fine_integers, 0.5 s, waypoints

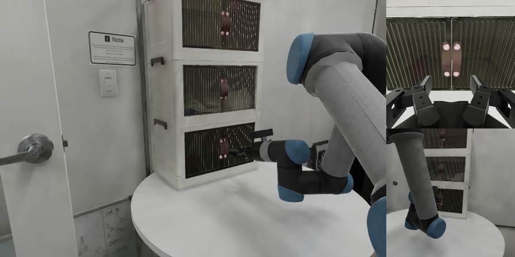R 735 -160 165, 96 -2 -26, -2 -100 0, 60. Camera 38 497 471, 83 -52 -21, -53 -85 -1
73533,-16032,16496,24840,-315,18994,5972

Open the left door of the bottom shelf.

77978,-16477,15623,24809,-338,18995,5955
